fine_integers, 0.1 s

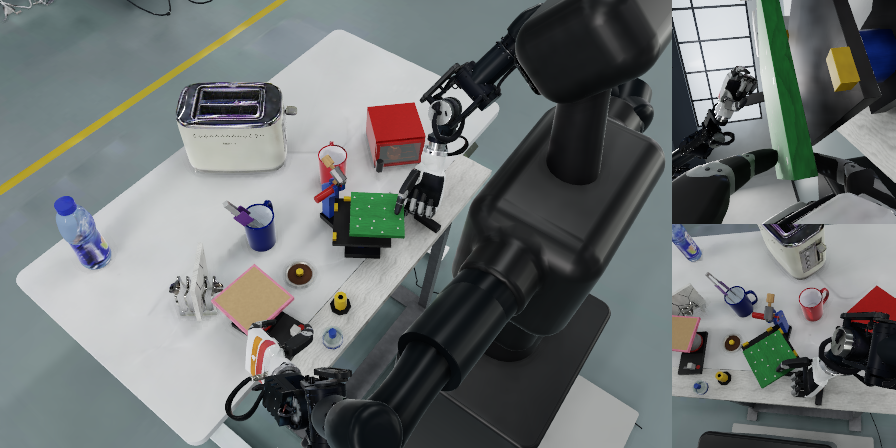R 296 -42 115, 5 99 -16, -9 -15 -98, 10, tips -16 117 201, -18 150 206, -23 117 143, -43 121 142, -62 127 142. L 285 331 160, 12 -87 -49, 93 27 -25, 64, tips 0 104 184, 6 193 188, 14 135 130, 34 139 128, 53 146 128. Camera -84 644 1135, 37 -46 -81, -78 -63 0
29578,-4156,11547,-17242,1184,227,955,-1630,11746,20116,-1798,15031,20592,-2261,11672,14295,-4302,12139,14237,-6168,12714,14206,28531,33128,16040,12211,18953,-10083,6374,12,10435,18400,586,19259,18837,1428,13464,13013,3422,13903,12829,5309,14644,12754

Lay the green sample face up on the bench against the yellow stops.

29576,-4139,10854,-17214,1191,227,0,-1628,11755,20114,-1796,14980,20567,-2260,11672,14295,-4302,12139,14237,-6168,12714,14206,28536,33105,16046,12204,18961,-10087,7014,13,10461,18401,589,19212,18835,1428,13464,13013,3421,13903,12826,5306,14643,12745
